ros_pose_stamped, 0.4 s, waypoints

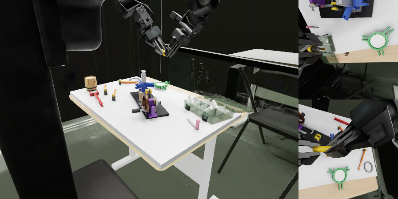R 410 -17 238, -30 51 -81, 95 6 -31, 14. L 410 31 246, 30 -51 -81, 90 -14 42, 14. Camera -279 -695 402, 59 71 -40, 77 -64 0
right_pose: {position: {x: 0.4103, y: -0.0166, z: 0.2385}, orientation: {x: -0.682, y: -0.664, z: -0.073, w: 0.299}}
right_gripper: {position: 0.0140}
left_pose: {position: {x: 0.4098, y: 0.0314, z: 0.2463}, orientation: {x: 0.754, y: 0.578, z: -0.041, w: 0.309}}
left_gripper: {position: 0.0140}

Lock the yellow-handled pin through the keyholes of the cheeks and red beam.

right_pose: {position: {x: 0.4103, y: -0.0168, z: 0.2383}, orientation: {x: -0.682, y: -0.664, z: -0.073, w: 0.299}}
right_gripper: {position: 0.0000}
left_gripper: {position: 0.0275}
